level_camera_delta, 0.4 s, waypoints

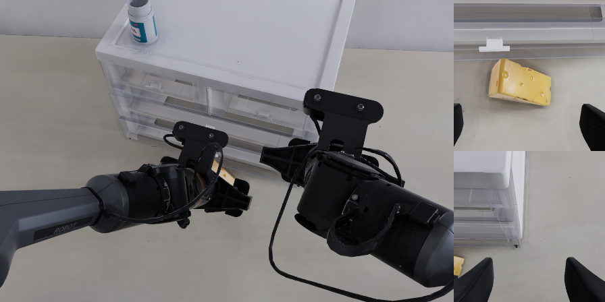R 133 506 300, 19 77 61, 96 0 -29, 55. L -28 644 343, 21 84 51, 94 -2 -35, 91. Camera 706, 0 85 53, 100 0 0

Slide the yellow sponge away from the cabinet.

R500499500500500500501 L498497504501499501501
